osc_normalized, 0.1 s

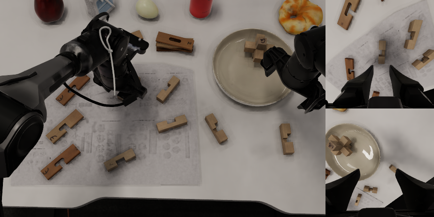R 358 -234 108, 12 -7 -99, -75 -66 -4, 89. L 354 131 59, 0 -1 -100, -48 -88 0, 38. Camera -1 26 859, 37 0 -93, 4 -100 1

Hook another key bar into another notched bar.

[-0.058, -0.016, -0.020, 0.011, 0.013, -0.075, -0.80, 0.000, 0.000, 0.000, 0.000, 0.000, 0.000, 0.21]
